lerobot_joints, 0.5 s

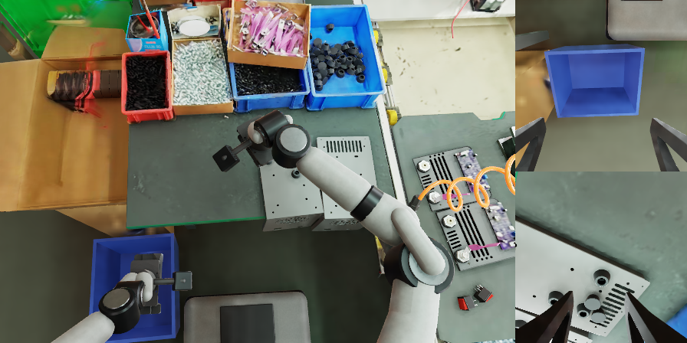R joints -82 27 -63 -84 -4 18 -90, 550 -31 107, -1 0 -100, 87 50 -1, 42. L joints -72 92 -98 -141 -3 38 -49, 274 242 -63, -1 -2 -100, -100 1 1, 89. Torso joints 400. Base. Camera 235 29 907, 32 -6 -94, -5 -100 5
{"right_j1.pos": -82.5, "right_j2.pos": 26.6, "right_j3.pos": -63.0, "right_j4.pos": -84.3, "right_j5.pos": -4.0, "right_j6.pos": 18.1, "right_j7.pos": -90.0, "right_grip.pos": 46, "left_j1.pos": -72.4, "left_j2.pos": 91.5, "left_j3.pos": -98.0, "left_j4.pos": -140.8, "left_j5.pos": -3.2, "left_j6.pos": 37.7, "left_j7.pos": -48.8, "left_grip.pos": 99, "t1.pos": 400.0, "forward.pos": 0.0, "left.pos": 0.0, "turn_left.pos": 0.0}

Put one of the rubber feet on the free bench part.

{"right_j1.pos": -82.4, "right_j2.pos": 26.6, "right_j3.pos": -63.0, "right_j4.pos": -84.2, "right_j5.pos": -4.0, "right_j6.pos": 17.1, "right_j7.pos": -89.8, "right_grip.pos": 47, "left_j1.pos": -72.4, "left_j2.pos": 91.5, "left_j3.pos": -98.0, "left_j4.pos": -140.8, "left_j5.pos": -3.2, "left_j6.pos": 37.7, "left_j7.pos": -48.8, "left_grip.pos": 99, "t1.pos": 400.0, "forward.pos": 6.6, "left.pos": 3.7, "turn_left.pos": 0.0}
